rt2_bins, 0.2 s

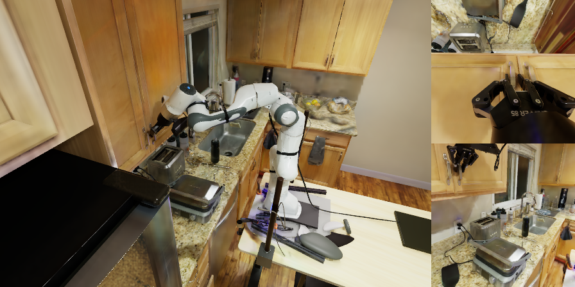R 623 256 607, 63 -1 -78, 1 100 0, 27. Camera -59 1104 1226, 32 -78 -55, -93 -38 0

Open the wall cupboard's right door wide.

0 128 127 127 128 129 127 254
